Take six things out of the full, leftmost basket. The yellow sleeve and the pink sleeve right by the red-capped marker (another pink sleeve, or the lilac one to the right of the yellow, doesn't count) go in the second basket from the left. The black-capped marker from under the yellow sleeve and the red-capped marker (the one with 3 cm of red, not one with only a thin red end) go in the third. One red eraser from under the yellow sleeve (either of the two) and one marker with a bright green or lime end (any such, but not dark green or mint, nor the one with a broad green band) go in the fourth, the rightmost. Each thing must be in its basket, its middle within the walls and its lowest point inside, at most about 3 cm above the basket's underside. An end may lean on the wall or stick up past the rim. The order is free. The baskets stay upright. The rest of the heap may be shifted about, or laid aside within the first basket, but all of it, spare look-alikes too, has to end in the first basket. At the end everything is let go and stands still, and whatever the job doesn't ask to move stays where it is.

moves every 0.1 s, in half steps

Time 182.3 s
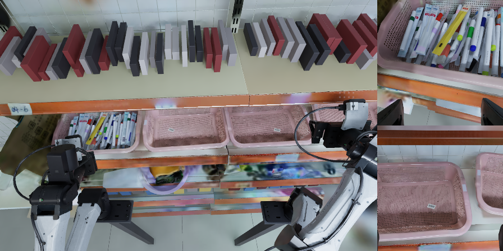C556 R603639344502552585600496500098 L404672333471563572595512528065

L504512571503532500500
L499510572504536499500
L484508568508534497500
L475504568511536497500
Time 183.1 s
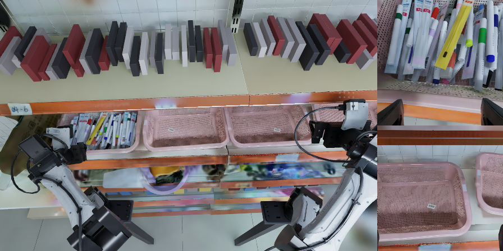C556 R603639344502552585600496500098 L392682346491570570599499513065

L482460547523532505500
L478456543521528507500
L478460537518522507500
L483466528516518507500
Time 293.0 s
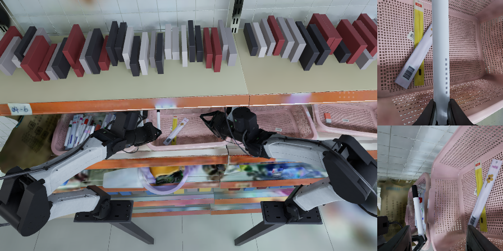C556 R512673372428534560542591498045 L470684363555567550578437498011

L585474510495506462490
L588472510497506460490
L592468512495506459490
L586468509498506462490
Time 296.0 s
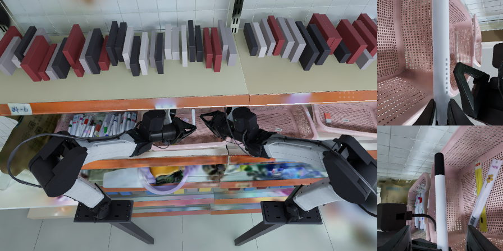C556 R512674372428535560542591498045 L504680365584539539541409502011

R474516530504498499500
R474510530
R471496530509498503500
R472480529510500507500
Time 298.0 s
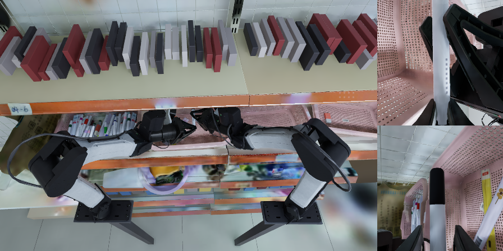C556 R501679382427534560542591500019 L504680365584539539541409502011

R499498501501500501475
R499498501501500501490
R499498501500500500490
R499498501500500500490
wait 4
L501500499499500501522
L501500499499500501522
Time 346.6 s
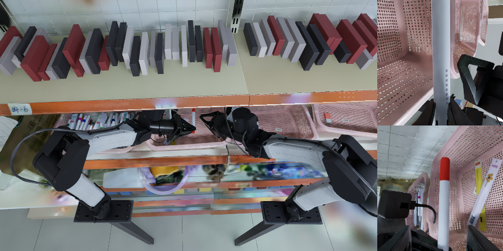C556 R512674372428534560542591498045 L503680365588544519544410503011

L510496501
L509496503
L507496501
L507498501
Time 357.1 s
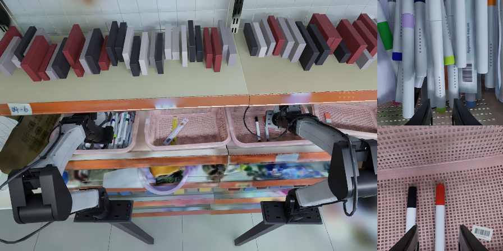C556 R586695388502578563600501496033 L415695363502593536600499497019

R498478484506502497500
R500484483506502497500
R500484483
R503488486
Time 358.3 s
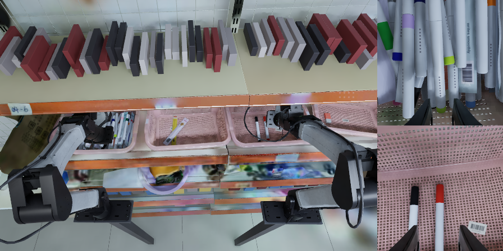C556 R586691386503576565600500496033 L415695363502593536600499497019

hold
hold
hold
hold
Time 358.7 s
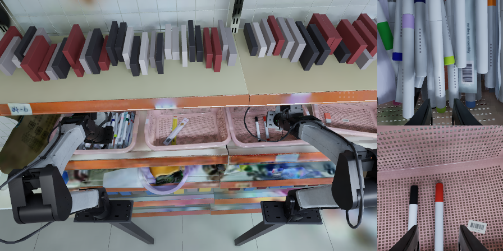C556 R586691386503576565600500496033 L415695363502593536600499497019

hold
R476496493500498511500 L500500517506498506500
R452490484499496521500 L500498537511494508500
R428486474499496533500 L501498551516492513500
R415484470498496540500 L501500559519490515500
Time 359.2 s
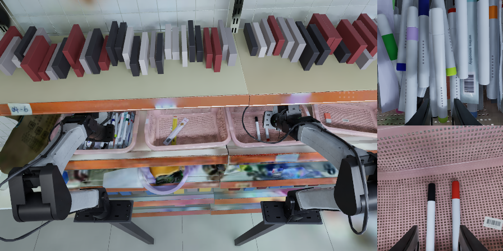C556 R579689383496575566600508497033 L415694367498592540600503499019

R423490470496498538500 L499500555517490514500
R423490470492498540500 L495508554517490511500
R419490468492498543500 L494518552514490508500
R426490473493498538500 L495522548511492508500
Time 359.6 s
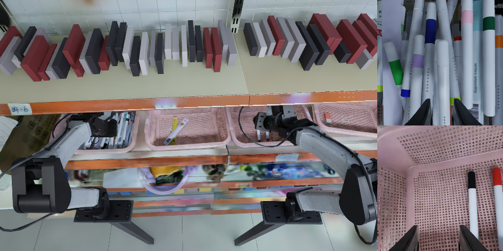C556 R569687380483574565597524498033 L414695373492589546600508502019

R422488471493498541500 L498530537509494506500
R419484471495498542500 L499534530506496503500
R425482477498498540500 L499536521
R421476478499498541500 L499540513
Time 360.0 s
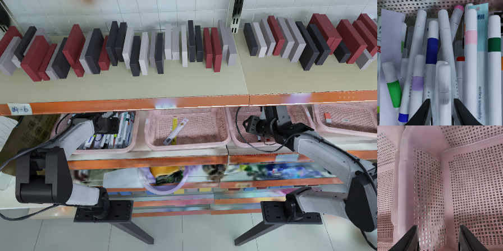C556 R556685373467571562590543499033 L414698379490587549599509504019

R416474480499498544500 L499538507
R422474483499498541500 L499534504
R421472484499498544500 L500530500
R416468485499498544500 L500528494
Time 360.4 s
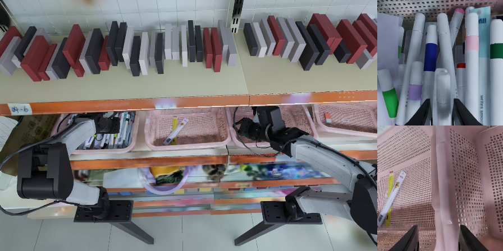C556 R544683369454565560581558499033 L414699381490586550599509504019

R422470488500498540500 L501526493
R418466490501498542500 L500526492
R415466490501498545500 L500526492
R424472492499498541500 L501526490493500502500
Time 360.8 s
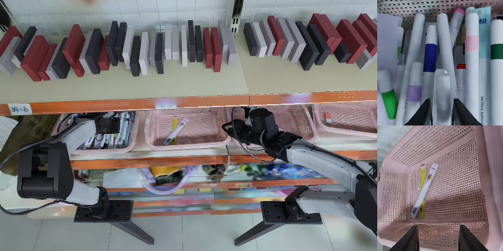C556 R532680365441556559569573500033 L414700380490586550599509504019

R419474491499498541500 L500522492
R415472493499498544500 L500512494
R422472494500498540500 L499504499
R428470499502498538500 L500502500501498501481
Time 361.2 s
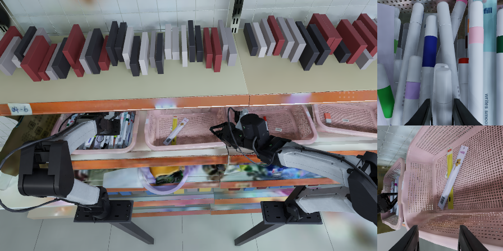C556 R521678362431547555556583499033 L414702380489587548599510504019

R434466502502500538500 L499502499500498500481
R452472506503502528500 L500502500500500500489
R472480509503502520500 L501500499500500500490
R489484511504504513500 L501500499500500500490
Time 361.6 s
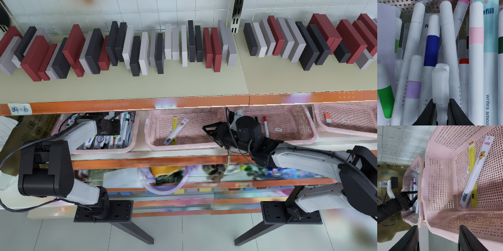C556 R513675361425537555544590499033 L413702380489587548599510505011

R494492511504502507500
R497498509 L500482497
R496500507 L501464496
R497502506 L510448496504500490490
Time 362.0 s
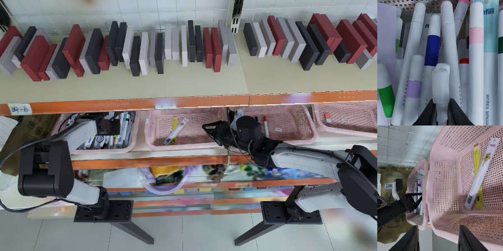C556 R513674362425535556542591500033 L413701379489587548599510505011

R499502504 L517432494510500479490
L527430495514502469490
L534432500516502460490
L540440502515502453490
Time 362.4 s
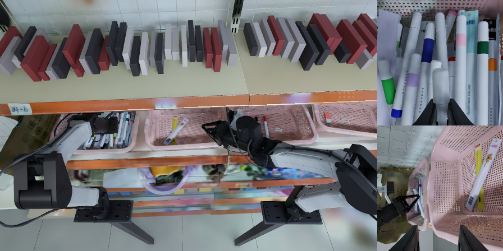C556 R512674362424534556541591500033 L416694378498585552600498506011

L544446501512502450490
L538454504509502462490
L538454504508502463490
L534454505508502466490
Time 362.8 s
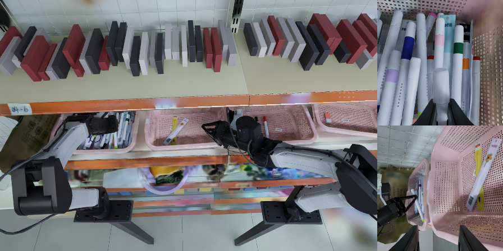C556 R512674362424534556541591500033 L420692377512584553598481508011

L530454507509502467490
L528454505510502470490
L523458508510504479490
L521458507510504479490
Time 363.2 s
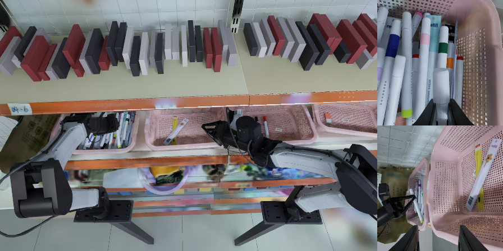C556 R512674362424534556541591500033 L423690377521582554595471508011

L521458507508502477490
L523456505510502476490
L518458507508502480490
L514462508508502486490
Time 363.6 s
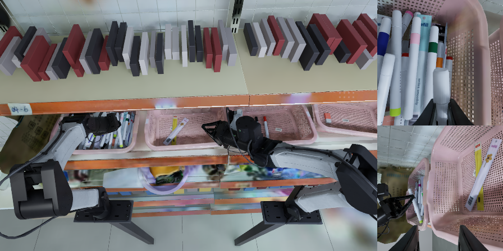C556 R512674362424534556542591501033 L425689377527579555592463509011

L510466507510502490490
L509466508510504493490
L507466507508504494490
L506468508508504494490
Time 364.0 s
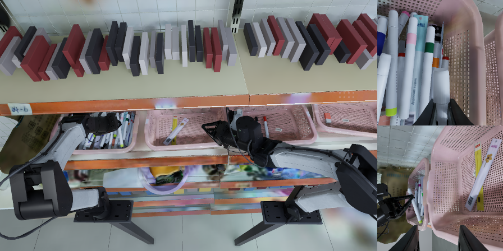C556 R512674362424534556542591501033 L425687377529578555591460508011

L504472507507502496490
L503480506506502497490
L503492500
hold
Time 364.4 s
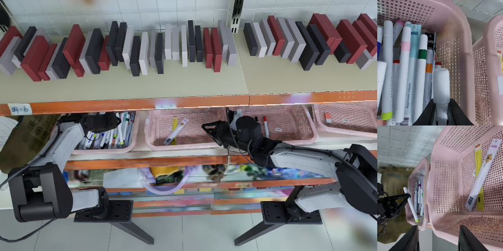C556 R512674362424534556542591501033 L426684378531576557591459506011

hold
hold
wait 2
L514494503501500490490
L528486502500500480490
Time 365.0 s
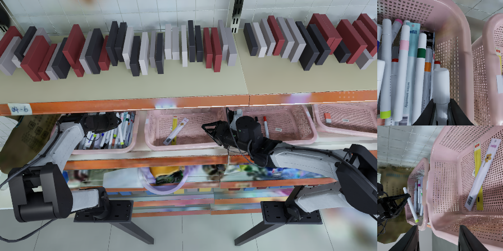C556 R512674362425534556542591500033 L427684377532576557590457507011

L548478505501502465490
L564470506502502455490
L574464510504504448490
L582462510502504443490
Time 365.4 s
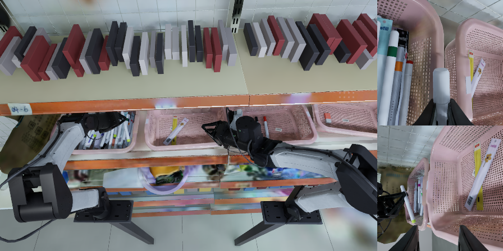C556 R512674362425534556542591500033 L434680378546568557580440507011

L593468507501506445490
L599476504498506445490
L582486502497506458490
L579492505497506463490
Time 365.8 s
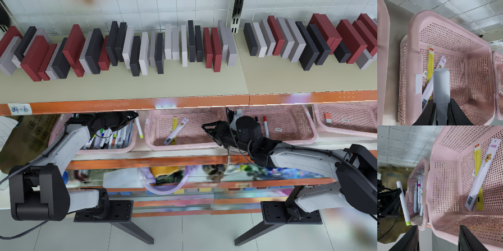C556 R512674362425534556542591500033 L447675379562555556563423505011

L584496509497506469490
L596504507495508470490
L572510506495506479490
L569512509494504483490
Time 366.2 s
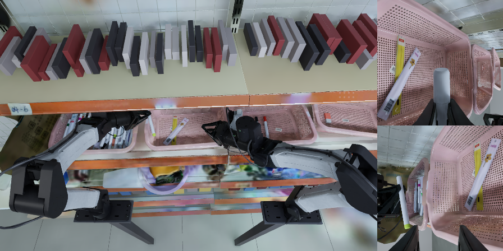C556 R512674362425534556542591500033 L459674379571548551553416504011

L574514510497506486490
L591520510496508487490
L568518510497504492490
L564512515498502490490
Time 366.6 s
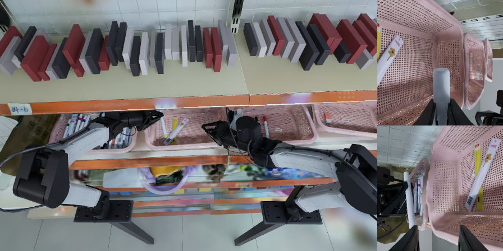C556 R512674362425534556542591500033 L472676379577545545549413504011

L568506519501502490490
L587506520500504489490
L570502518503502491490
L568496522504502490490
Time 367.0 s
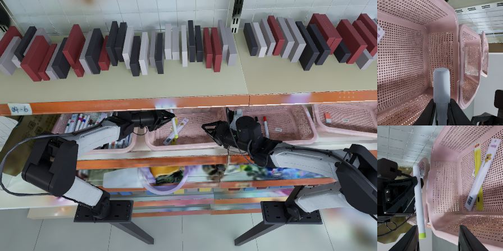C556 R512674362425534556542591500033 L482679379580544540546411505011

L568496522504500490490
L574500522504502490490
L568502516503502491490
L545500516504500493490
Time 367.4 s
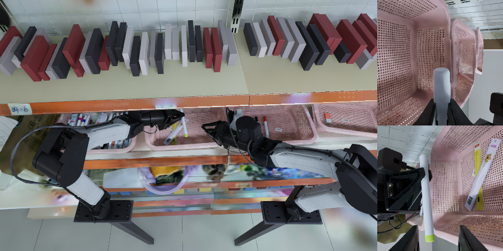C556 R512674362425534556542591500033 L493679381583541537542409505011

L538498515504498493490
L534500514503500494490
L536502512
L533504509
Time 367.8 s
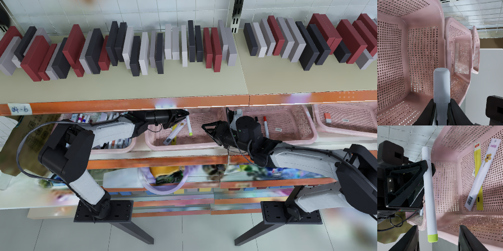C556 R512674362425534556542591500033 L497678382585539536540408504011

L528504508503500497490
L527508510
L527508510503500497490
L528508508
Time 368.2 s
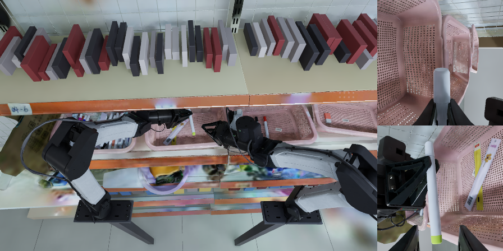C556 R512674362425534556542591500033 L500679382585538535539408504011

L521506507
L516504507
L511504508
L509506508
L510506507
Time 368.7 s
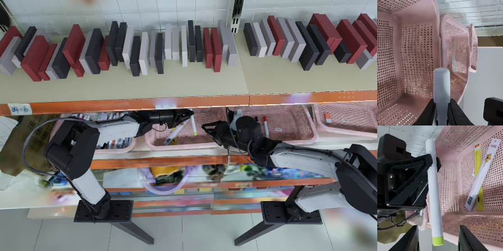C556 R512674362425534556542591500033 L501678382586537535539408504011

L510508507
L509506506
L504502504
L501498504
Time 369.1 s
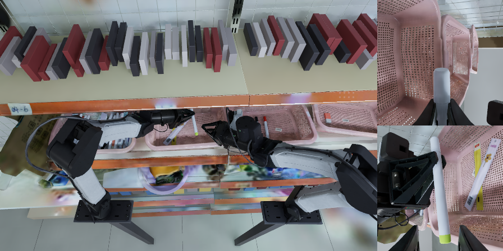C556 R512674362425534556542591500033 L502680383586537536539408503011

hold
hold
hold
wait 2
R487506513507496501495
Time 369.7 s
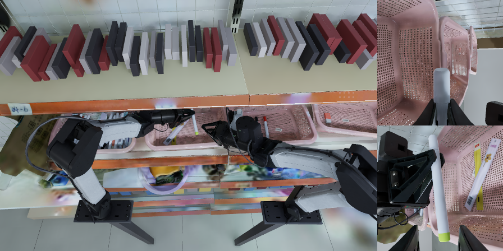C556 R512674362425535556542591500032 L503679383586537537538408503011

R476512524514494503495
R466514532518492504500
R464500532518492507500
R462480527520492511500
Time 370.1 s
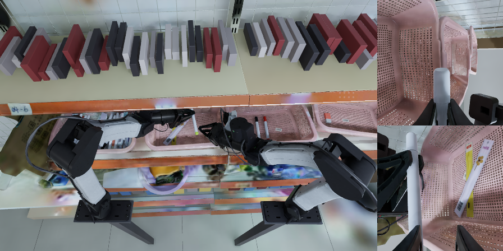C556 R509683366425536555545589503029 L503679383586537537538408503011

R466466523520492511500
R466458523517494511500
R466456520516494513500
R466456520514496511500
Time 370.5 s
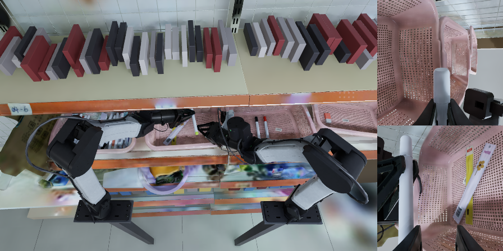C556 R507684369425535556545589505029 L503679383586537537538408503011

R468456519513496513500
R465454519513496513500
R465452516513494513500
R468450513513494513500
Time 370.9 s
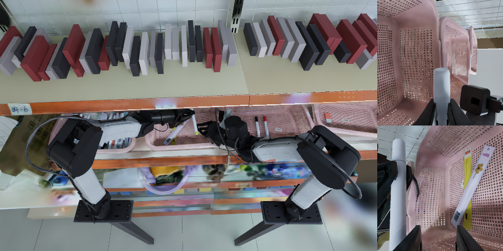C556 R506686370425536556546589504029 L503679383586537537538408503011

R469446509514494514500
R470444507514494514500
R472444506514494514500
R472444506514494514500
R472444506514494514500
R473446505514494514472
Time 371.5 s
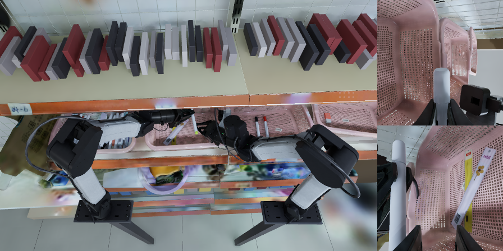C556 R505685372425535557545589505020 L502679384585537537538408503011

R475448503511494514472 L503502494
R483464500509494511489 L503502494
R490480496504496507500 L503504494
R490480496504496507500 L503504494
R491480497504496507500 L503504494
R491482497504496507500 L503504494
R491482497503496506500 L503504494
R491482497503496506500 L503504494
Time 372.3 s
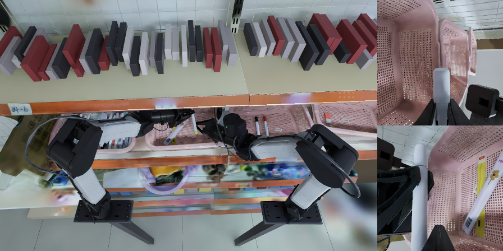C556 R504682372424531557543590508000 L502679384586536537538408503011

R493482496503496506500 L503504494
R494484497504496504500 L501504496
R494486497504498504500 L501504496
R496486499 L501506496
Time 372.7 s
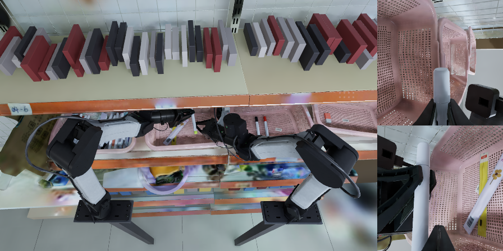C556 R503681372423530556542590509000 L502679384586536537538407503011

R496488499 L501506496
R496490499 L501506496
R497490500 L501508496
R497490500 L501508496
R497490500 L501508496
R496490499 L500508494
R497490500 L501508496
R497490500 L501508496
R497490500 L500508494
R496490499 L501508496
R496490499 L500508494
R506496500 L500508494
R514500503 L500508494
R526496505 L500508494
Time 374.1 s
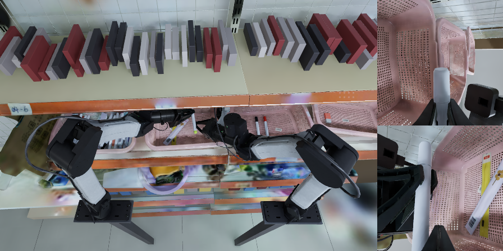C556 R503680372422529556541591510000 L502678384586535537537407502011

R538494507 L500510494
R537498505 L500514494
R547494506 L497518494496500504490
R552488509499508496500 L494520497496500504490
